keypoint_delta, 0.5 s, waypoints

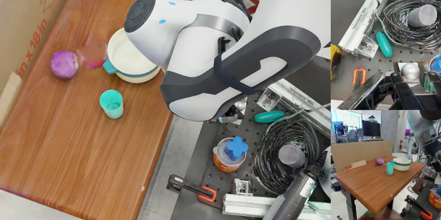R 154 798 297, 57 81 -14, -24 0 -97, 30. Camera 870, 0 94 34, 100 0 0

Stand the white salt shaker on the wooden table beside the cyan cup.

R440501487494500473508500531
